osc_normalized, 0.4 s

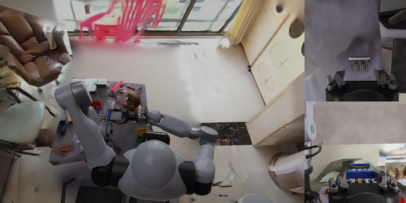R 377 309 240, 0 100 0, 100 0 -1, 71. L 212 332 62, 1 0 -100, -100 -5 -1, 72. Camera -130 -1 1291, 52 3 -86, 8 -100 1

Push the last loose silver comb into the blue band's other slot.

[0.000, 0.000, 0.000, 0.000, 0.000, 0.000, -0.22, -0.009, 0.001, -0.161, 0.000, 0.000, 0.000, -0.62]
